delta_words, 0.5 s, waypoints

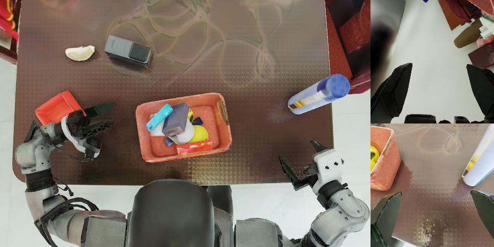R 277 688 18, -33 60 73, 93 7 37, 82. L -165 670 106, 93 -13 34, -14 72 68, 64. Camera 849, 1 99 12, 100 -1 0

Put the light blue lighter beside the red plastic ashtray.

L right 22 down 2 away 4 tipaway 10 cw 27 tipleft 28 close 6
